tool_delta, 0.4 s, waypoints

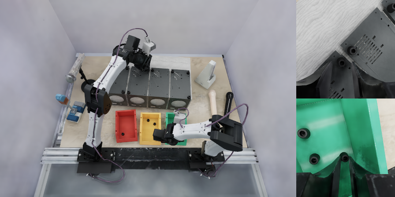R 192 944 264, 38 75 55, 92 -25 -29, 16. L -2 765 618, 62 69 37, 63 -17 -76, 33. Camera 970, 1 88 47, 100 -1 0

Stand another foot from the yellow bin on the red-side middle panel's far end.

R538502457508502494496 L517521458510502493499
